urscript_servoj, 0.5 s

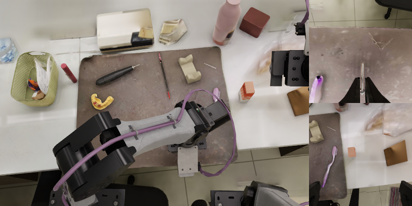R joints -12 75 90 -79 -5 -11, 276 -275 310, 46 -1 -89, -1 -100 1, 90. L joints -59 109 68 -50 -1 115, 167 -49 38, 0 2 -100, -9 100 2, 5. Camera -3 -5 861, 34 5 -94, 2 -100 -5
servoj([-0.2161, 1.3032, 1.5758, -1.3772, -0.0882, -0.1893]) # right
rq_move(0) # right
servoj([-1.0344, 1.9020, 1.1782, -0.8650, -0.0150, 2.0077]) # left
rq_move(240) # left

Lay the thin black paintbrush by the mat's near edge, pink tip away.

servoj([-1.0370, 1.9495, 1.1441, -0.7697, -0.0120, 2.0427]) # left
rq_move(255) # left
